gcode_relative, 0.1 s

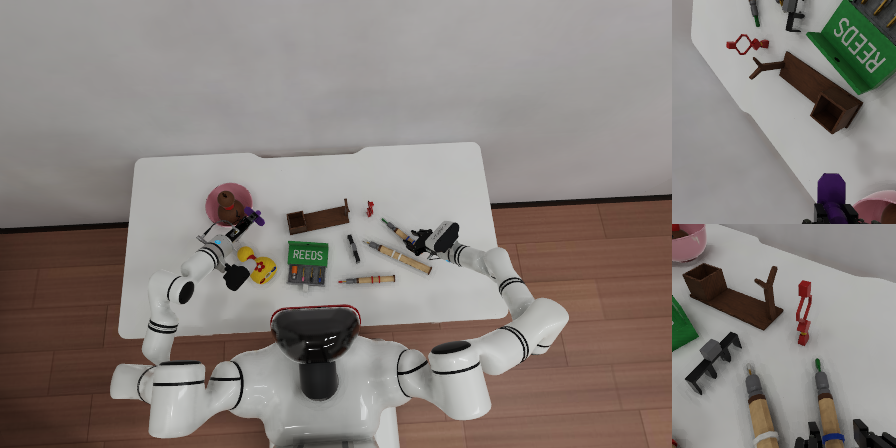R 371 -286 51, 47 48 -74, 71 -71 -1, 34. L 412 182 204, 67 -38 -64, -34 61 -72, 19. Camera 42 -31 1300, 30 -2 -95, -6 -100 0

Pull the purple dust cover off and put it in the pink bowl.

T1 G91 G1 X0.0 Y0.0 Z0.0 A0.0 B0.0 C0.0 S33.4
T2 G91 G1 X6.1 Y2.8 Z-5.8 A3.7 B-0.6 C1.0 S0.0
